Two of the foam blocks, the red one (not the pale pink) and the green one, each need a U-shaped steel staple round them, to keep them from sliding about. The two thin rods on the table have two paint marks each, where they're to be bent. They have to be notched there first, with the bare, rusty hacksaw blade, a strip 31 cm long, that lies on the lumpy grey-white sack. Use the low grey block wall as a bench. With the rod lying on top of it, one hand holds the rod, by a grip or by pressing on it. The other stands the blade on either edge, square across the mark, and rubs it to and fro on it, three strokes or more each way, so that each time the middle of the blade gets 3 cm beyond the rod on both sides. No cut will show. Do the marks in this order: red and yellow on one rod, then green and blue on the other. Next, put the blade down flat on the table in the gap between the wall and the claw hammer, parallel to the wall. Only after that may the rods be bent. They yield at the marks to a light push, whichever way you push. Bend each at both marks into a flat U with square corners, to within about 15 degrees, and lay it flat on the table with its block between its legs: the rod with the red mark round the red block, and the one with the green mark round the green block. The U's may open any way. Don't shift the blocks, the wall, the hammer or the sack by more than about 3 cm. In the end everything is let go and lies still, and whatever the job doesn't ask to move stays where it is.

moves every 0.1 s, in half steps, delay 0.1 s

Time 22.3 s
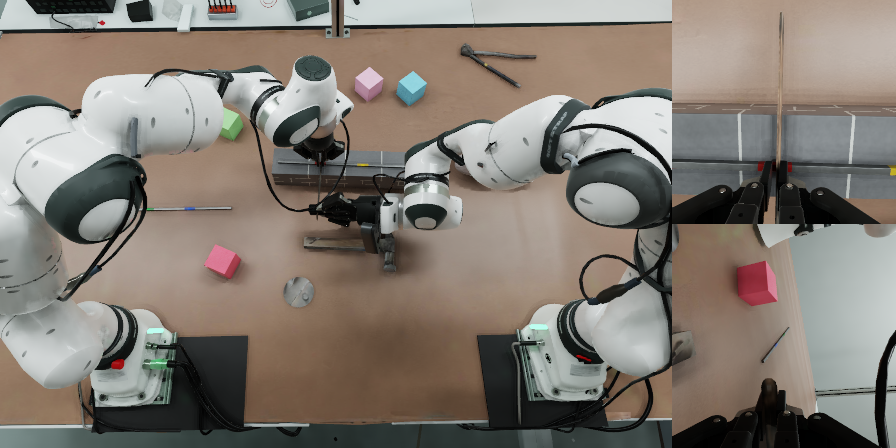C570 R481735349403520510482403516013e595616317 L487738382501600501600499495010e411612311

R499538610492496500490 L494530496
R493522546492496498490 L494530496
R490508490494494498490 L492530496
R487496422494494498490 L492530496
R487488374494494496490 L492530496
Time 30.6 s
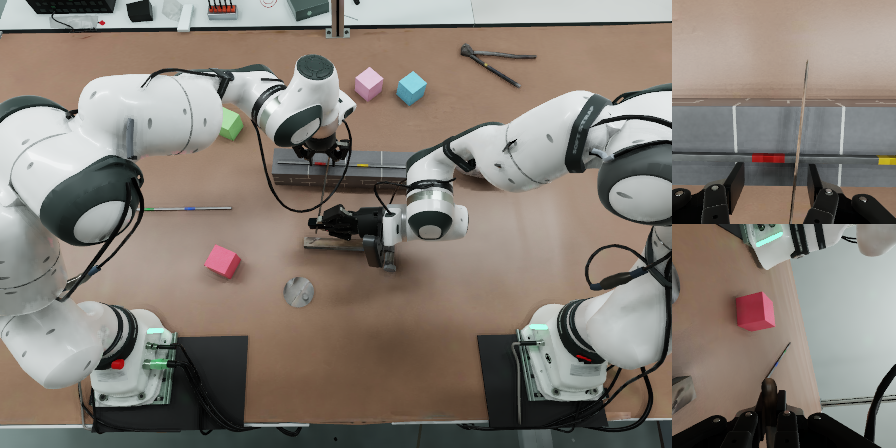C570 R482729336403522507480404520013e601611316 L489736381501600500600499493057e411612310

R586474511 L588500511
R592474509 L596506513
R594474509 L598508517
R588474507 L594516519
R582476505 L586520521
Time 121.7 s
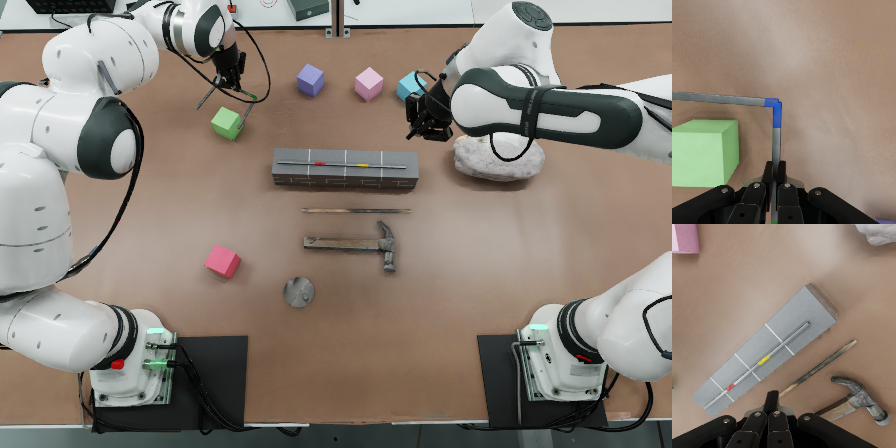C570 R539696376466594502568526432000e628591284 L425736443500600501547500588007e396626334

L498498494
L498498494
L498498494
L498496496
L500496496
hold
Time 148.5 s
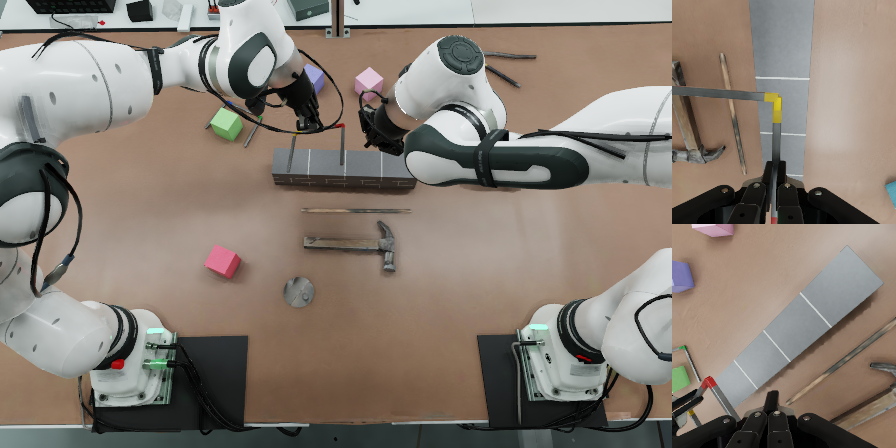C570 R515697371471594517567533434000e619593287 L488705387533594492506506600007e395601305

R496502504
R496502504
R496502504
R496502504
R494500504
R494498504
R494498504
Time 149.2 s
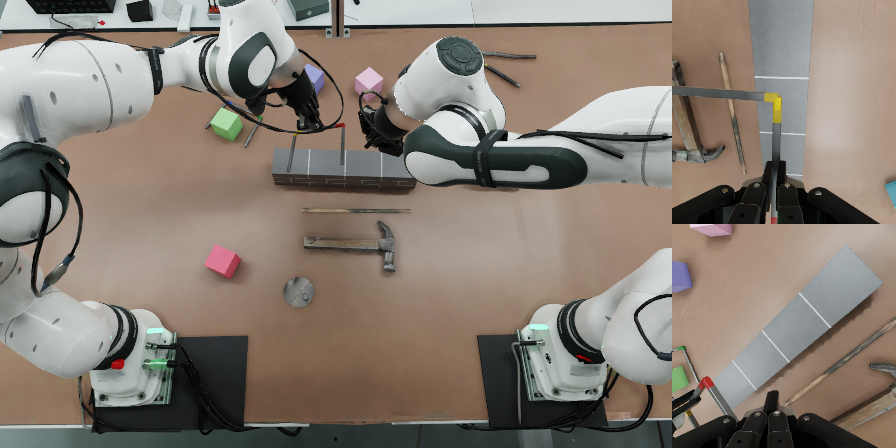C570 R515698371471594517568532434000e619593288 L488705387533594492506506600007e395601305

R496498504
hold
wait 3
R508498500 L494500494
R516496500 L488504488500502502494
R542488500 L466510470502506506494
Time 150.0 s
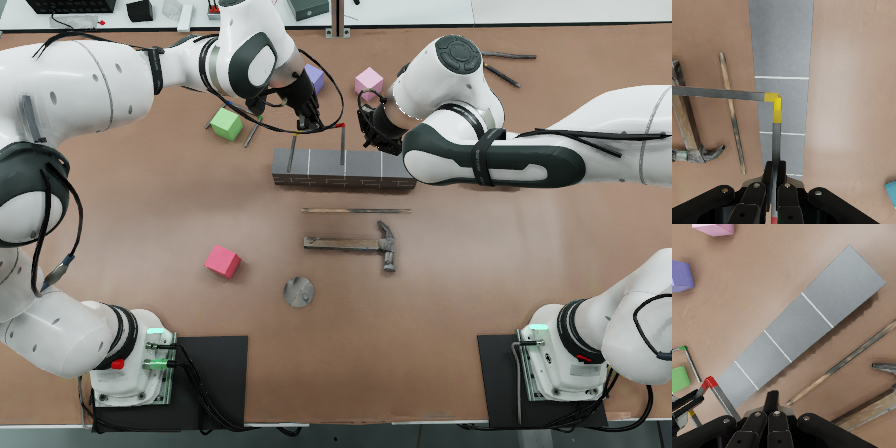C570 R515697372471594517568533434000e619593288 L488705387533594492506506600007e395601304

R570482501 L445518449504510510494
R612468499500500502540 L413526419506516516494
R648458494500500502540 L389528397510522518494
R670448488498500500540 L367528378512526520494
R676446480498500500540 L354528368514530520494
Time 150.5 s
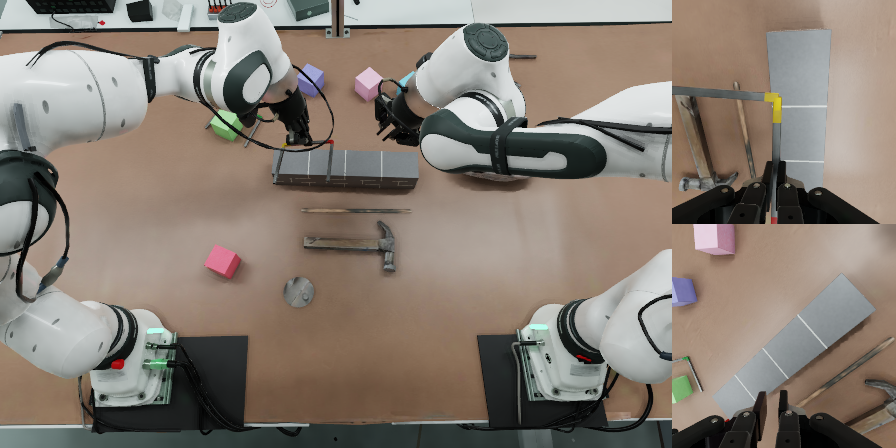C570 R527695377470594518567534434022e624592285 L479711379524597491512506599007e392598300

R658450476498500500540 L348532362516530522494
R636458472498500500540 L346534362516532522494
R604472471498500500536 L350540364516534524494
R580482473498498500524 L354546368518538526494
R556492475498498500511 L365554380514530518494
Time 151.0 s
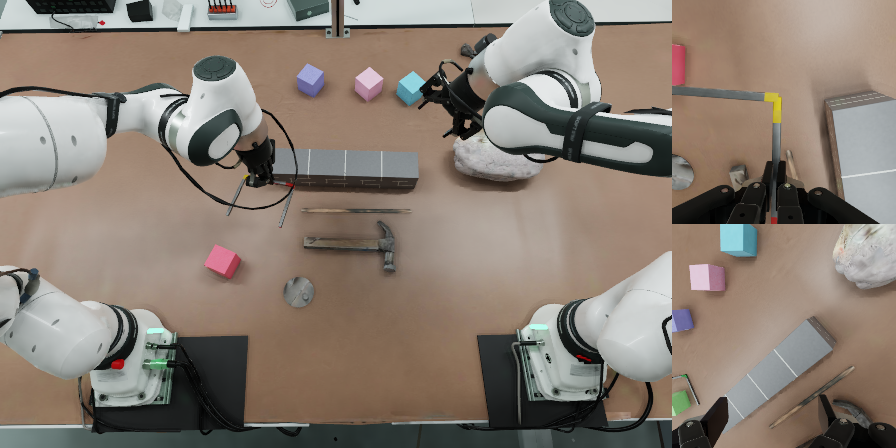C570 R551685379470594518567534434084e638590274 L455719357507600495528503596007e383591283

R542498477 L379560391510522510494
R532502476 L397562411508514504494
R524504476 L411560429506510502494
R522502476 L433548449504508500494
R522502476 L450538461504508500494
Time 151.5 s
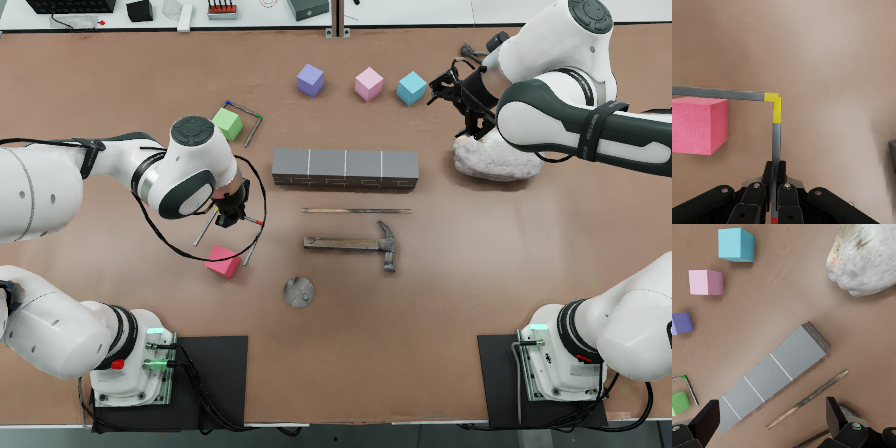C570 R555685379470594518567535435089e641590272 L437731340499600498536502593007e378590272

R522502476 L466522476504508498494
R522502476 L476512482504506498494
R520500478 L482502488502506498494
R514498484 L484498490502506498494
R508498490 L486496492502506498494
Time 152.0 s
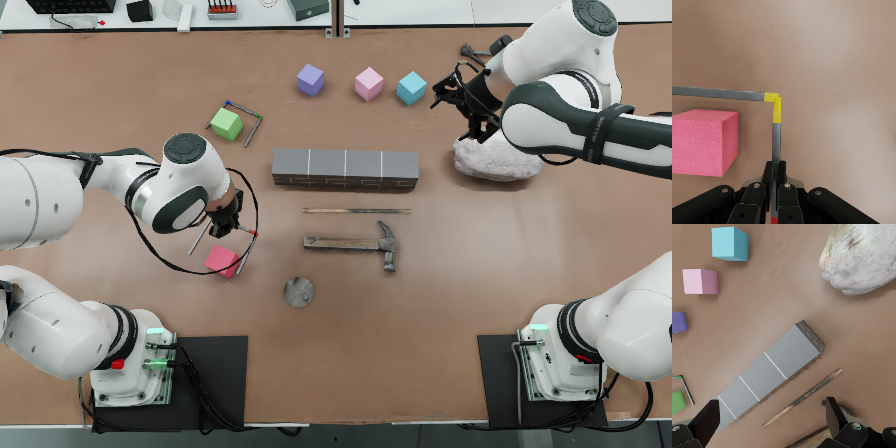C570 R557685376470594517567534434089e643590271 L433736337499600499537501593007e378590272

R502498496 L486496492502506498494
L486496492502506498494
R496502504 L486496492502506498494
R496504504 L488496492
R494502504 L490494494
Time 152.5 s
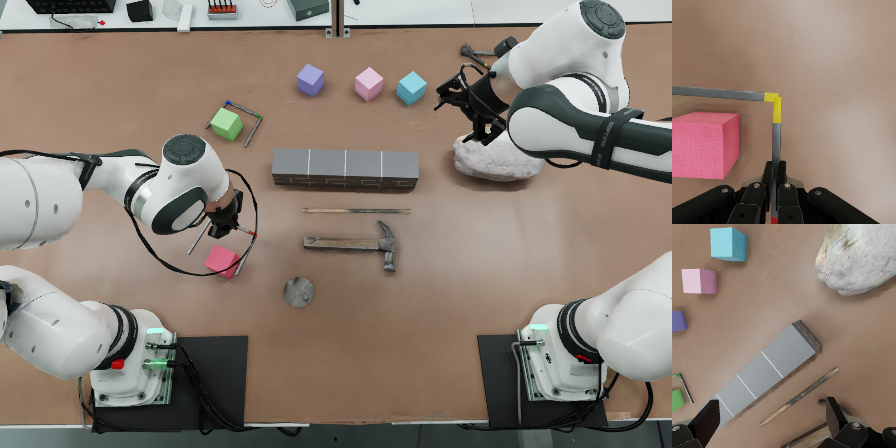C570 R558684375470594517568534435089e644591269 L433736336499600500539501592007e377590271

R496502504 L494494496
R496502504 L498494498
R496502506
R496502506
R496502506 L504502500
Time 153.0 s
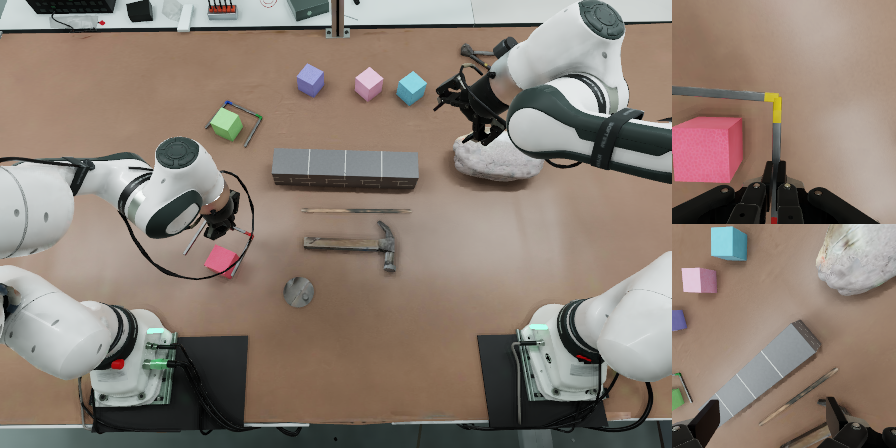C570 R558684375470594517568534435089e645591269 L431735336500600501540499592007e376590268

R496502506 L502504500
R496500506 L502504500
R496500506 L502504500
R496498506 L502504500
R498498504 L502504500
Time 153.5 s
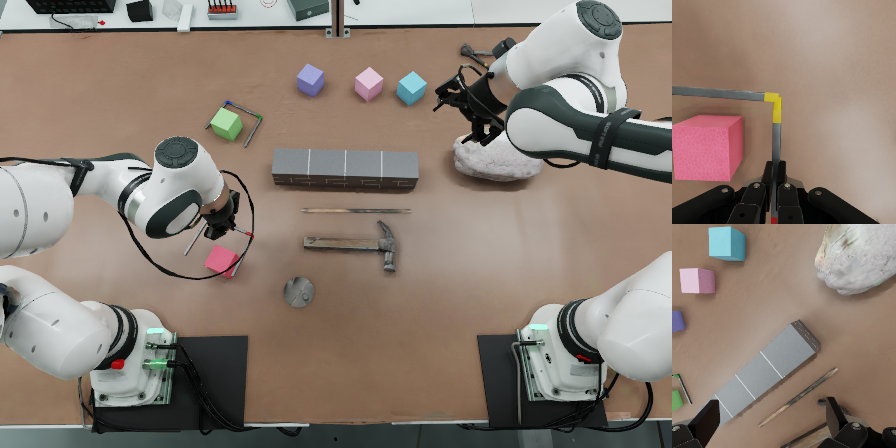C570 R557685375470594517568533434089e644591270 L431735336500600501540499592007e376590268

R498498504 L502504500
L502504500
L502504500
L502504500
L502504500
L502504500
hold
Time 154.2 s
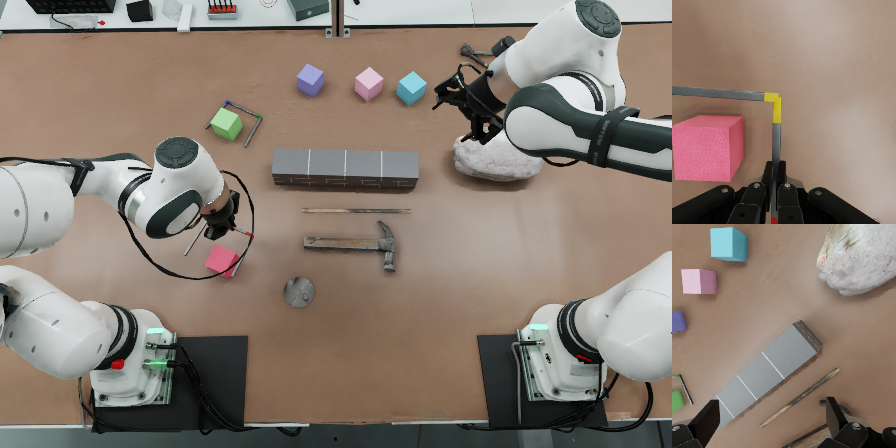C570 R557685376470594517568533434089e644590270 L431735335500600500540500592007e376590268

L504500502
L504498504
L504498504
hold
hold
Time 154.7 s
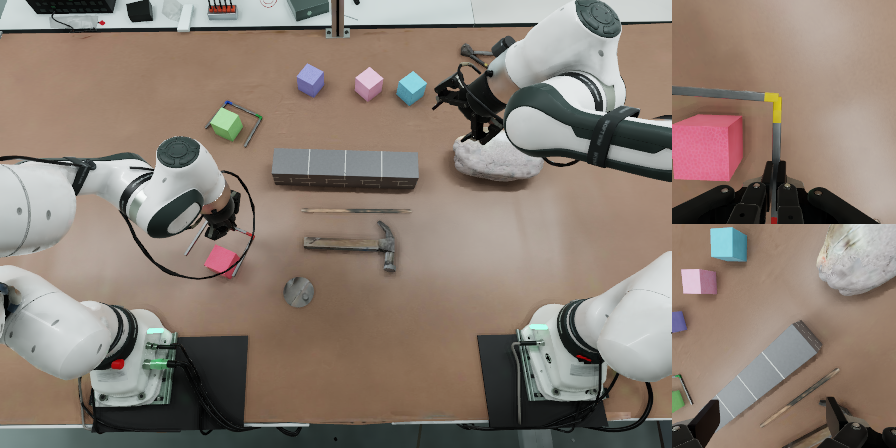C570 R557685376470594517568533434089e644590270 L432736336500600500540500592007e376590269

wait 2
L498508500
L498514500
L500536500
L502556500
L504580500
L502596498500502500494
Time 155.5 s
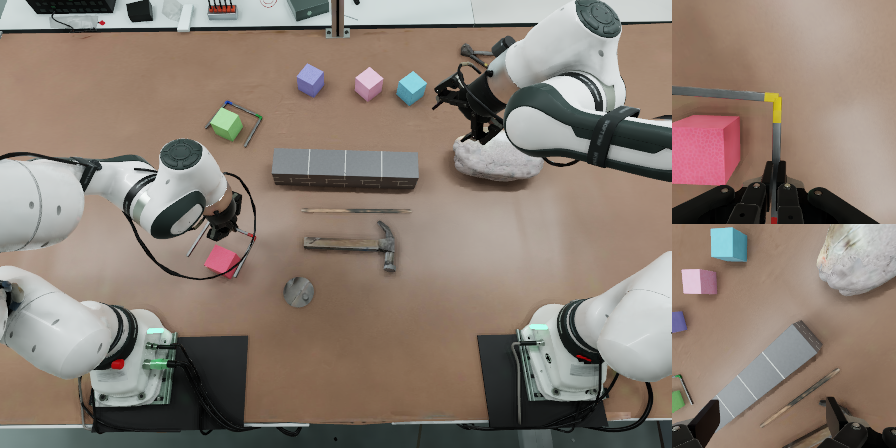C570 R557685376470594517568534434089e644590270 L432739336500600500540500592007e379590273

L500596496
L498588496
L500566498
L504546502
L504526504504502502494
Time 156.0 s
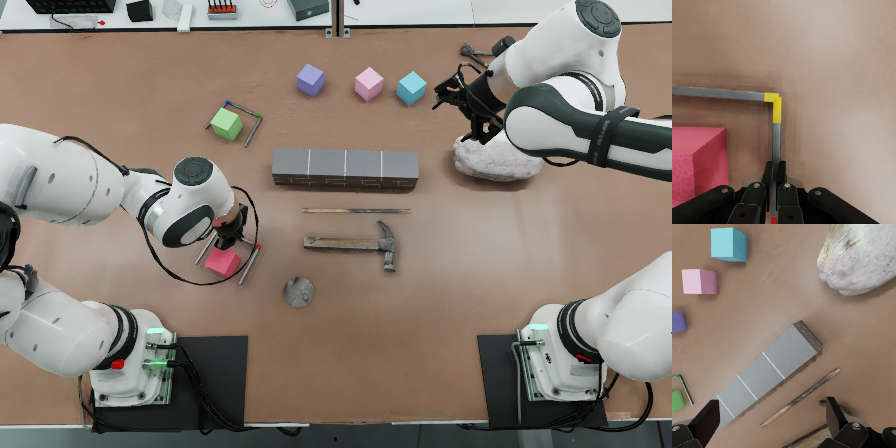C570 R557685376470594517568534434089e644590270 L432755334500600498541502591007e387593289

L502514506
L498506506
L498502506
L498500504506498500514
L498500502506498500510
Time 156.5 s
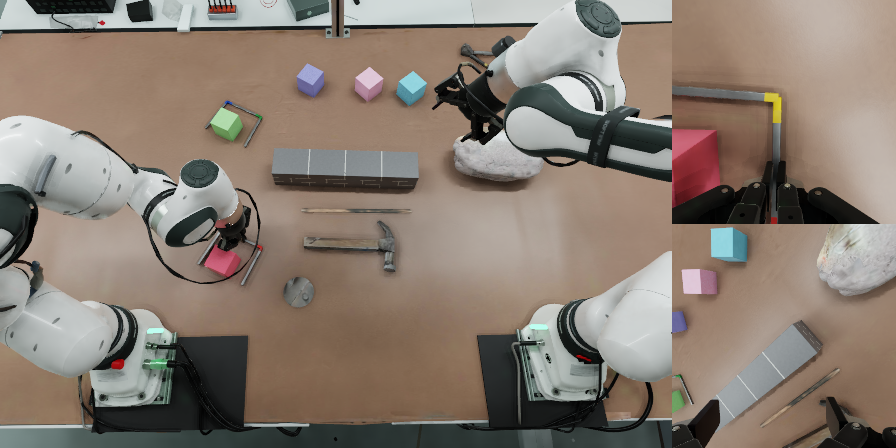C570 R557685376470594517568534434089e644590270 L433758335500600498542502591007e389595294

L498500502506498500510
hold
L496500496
L496502492
L496502490
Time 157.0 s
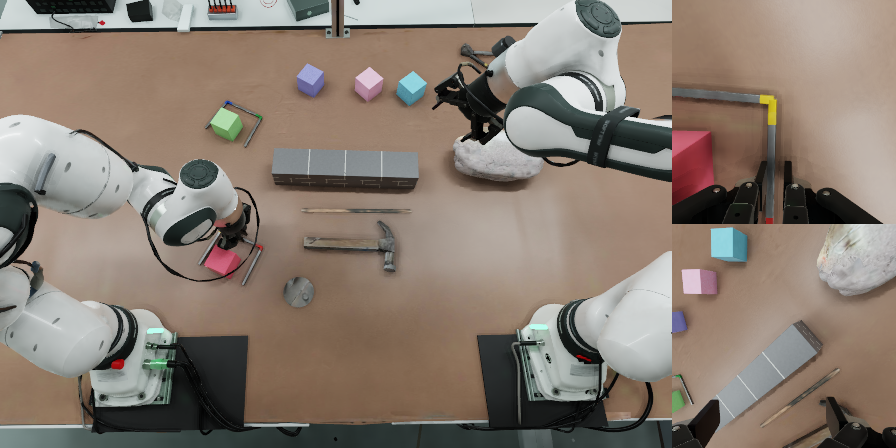C570 R557685376470594517568534434089e644590270 L433758336500600500541500591017e389595294

L498500492
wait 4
L498490502
L498482502
L498456502
L498428502
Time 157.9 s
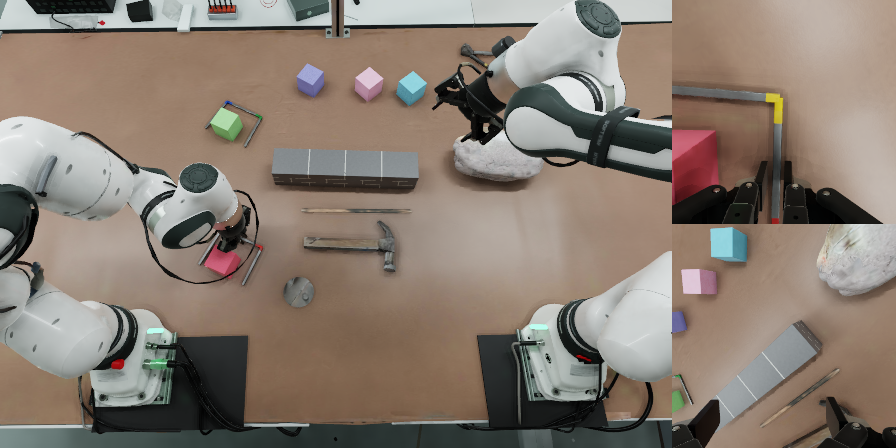C570 R557685376470594517568534434089e644590270 L433758335500600500541500591017e389595292

L498386500
L498354498
L498334496500504498540
L500326494500504498540
L502344490500504496540
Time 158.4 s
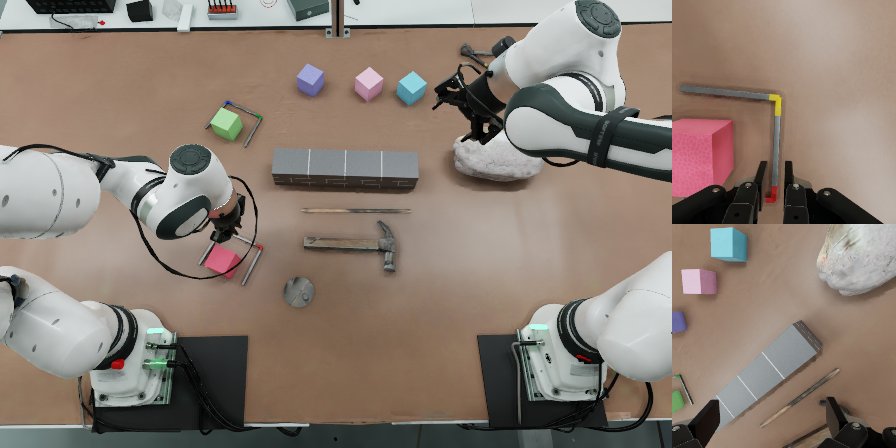C570 R557685376470594517568534434089e644590270 L432740336498600500539500592024e380591276

L506366488498504494540
L508400486496504494540
L510426484494506494535
L514450486492506494523
L516466486492506494510
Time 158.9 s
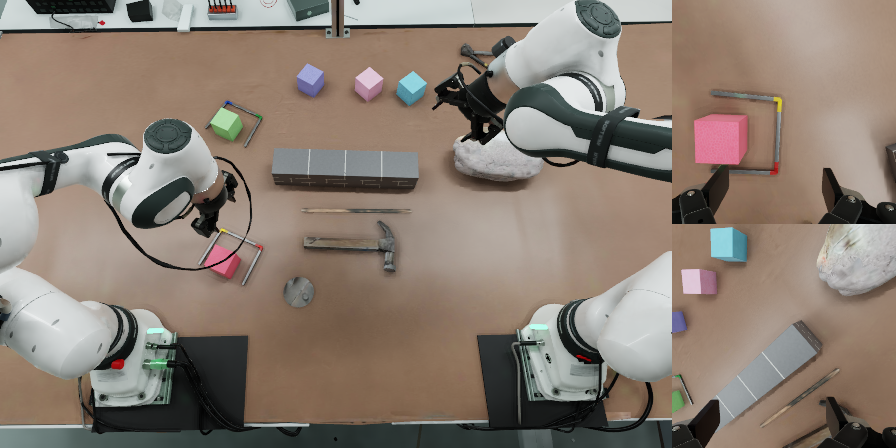C570 R557685376470594517568534434089e644590270 L431720337497600504539498592085e369591256

L516476486492504494500
L516482486492504494500
L516482486492504494500
L516482486492504494500
L516482486492504494500
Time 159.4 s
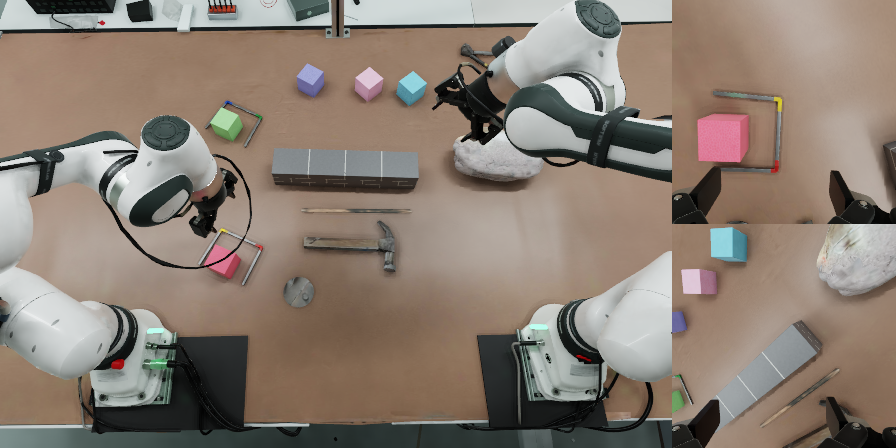C570 R557685376470594517568534434089e644590270 L431718337497600503539498592090e368591255

L514484488494504494500
L510488492496504496500
L504494494
hold
hold
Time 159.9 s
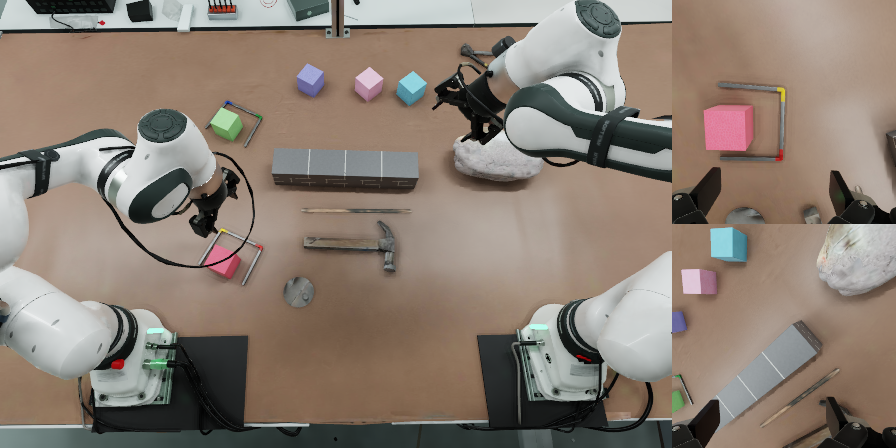C570 R557685376470594517568534434089e644590270 L433716335500600500541500591090e367591254

hold
hold
hold
hold
hold
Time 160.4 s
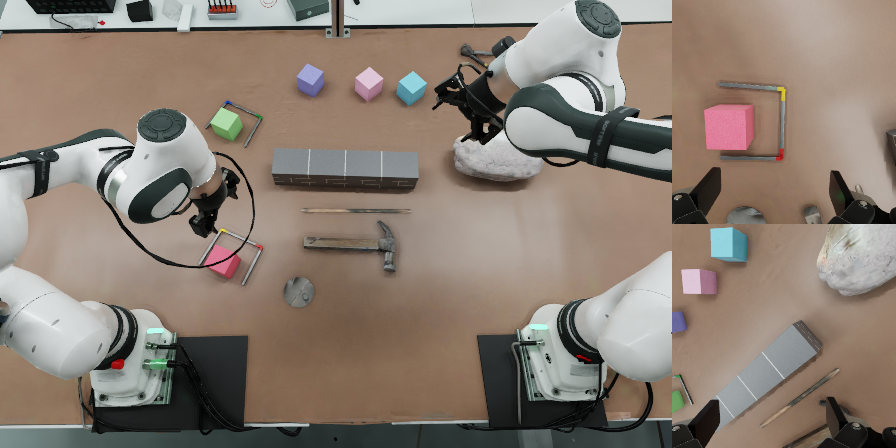C570 R557685376470594517568534434089e644590270 L433716335500600500541500591090e367591254

hold
hold
L498504502
hold
hold
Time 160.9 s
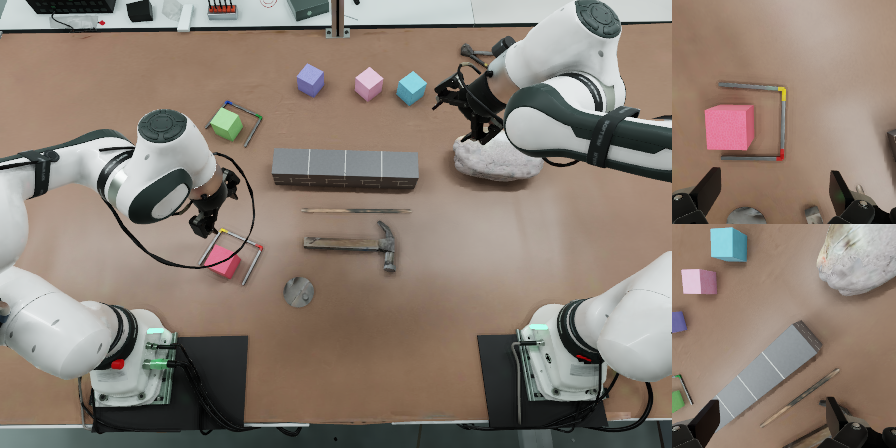C570 R557685376470594517568534434089e644590270 L433716335500600500541500591090e367591254

hold
hold
hold
hold
hold
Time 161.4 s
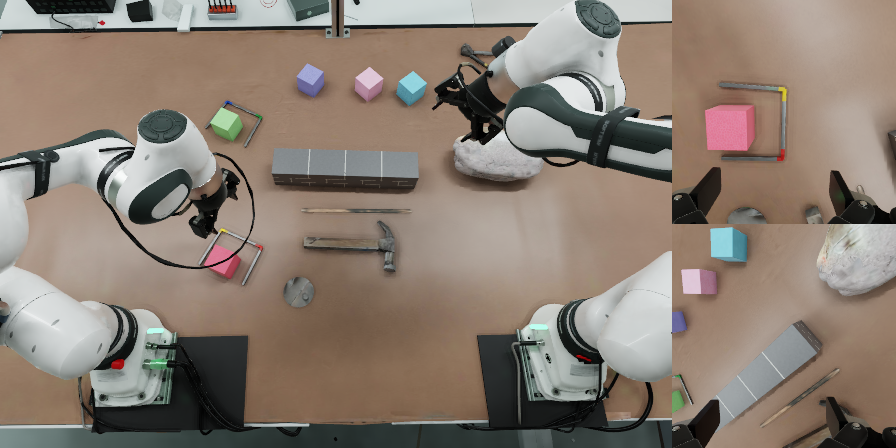C570 R557685376470594517568534434089e644590270 L433716335499600500541500591090e367591254

done
